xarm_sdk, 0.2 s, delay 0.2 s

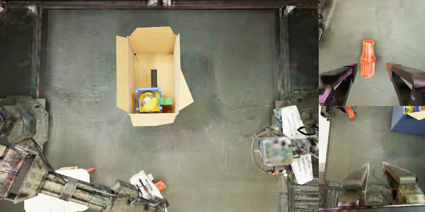R -42 -231 259, -8 47 -88, 98 19 1, 25. L -192 16 42, 1 1 -100, 86 51 2, 49. Camera -11 -10 848, 10 1 -99, 1 -100 -1
right.set_servo_cartesian([-42.2, -230.8, 259.1, 179.3, -28.6, 101.1])
right.set_gripper_position(407)
left.set_servo_cartesian([-192.3, 16.3, 41.6, 178.9, -0.2, 121.0])
left.set_gripper_position(798)

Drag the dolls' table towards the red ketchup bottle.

right.set_servo_cartesian([-58.6, -182.5, 239.9, 170.0, -32.9, 116.9])
right.set_gripper_position(426)
left.set_servo_cartesian([-180.0, 34.2, 80.3, 183.1, -1.2, 134.3])
left.set_gripper_position(818)
